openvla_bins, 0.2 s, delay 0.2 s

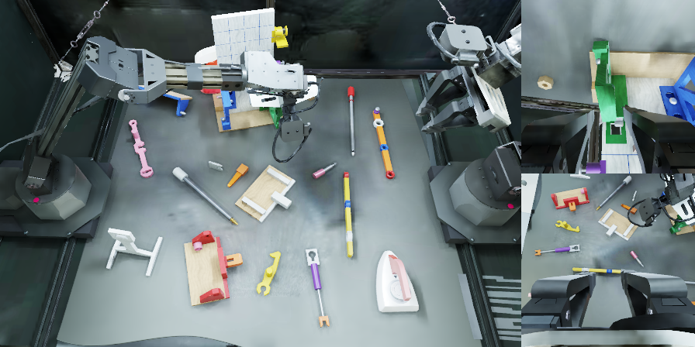R 270 -88 640, -59 43 69, 2 -84 54, 26. L 37 -189 951, -13 -3 99, -97 20 -12, 30. Camera 810, -1 -54 -84

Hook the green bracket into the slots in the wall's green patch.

128 128 128 128 128 128 108 128 128 128 128 128 128 134
